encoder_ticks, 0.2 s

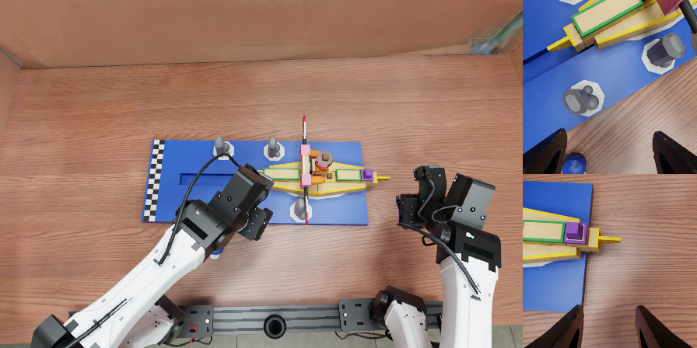R joints -22 54 42 -47 -14 -19, 239 -305 166, 56 1 -83, 1 -100 0, 39. L joints -40 74 56 -47 0 -8, 229 48 165, 34 -28 -90, -55 -83 5, 64. Camera 32 32 909, 36 -1 -93, -4 -100 0
1794,2666,2526,1518,1893,1828,39,1589,2891,2691,1517,2045,1955,64

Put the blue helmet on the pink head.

1794,2666,2526,1518,1893,1828,39,1603,2843,2626,1492,2016,1882,65
